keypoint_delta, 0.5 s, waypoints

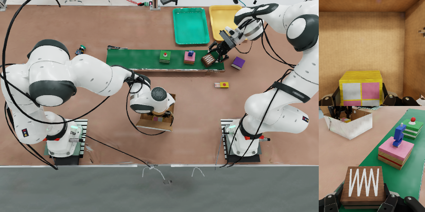R 342 1027 677, -71 57 -41, -50 0 87, 67. L 9 1091 308, 1 100 0, 99 -1 -14, 67. Camera 1124, 1 95 33, 100 -1 0

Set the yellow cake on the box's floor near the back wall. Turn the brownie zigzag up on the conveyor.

R500500500494500510506500490 L499501500487500502511499498
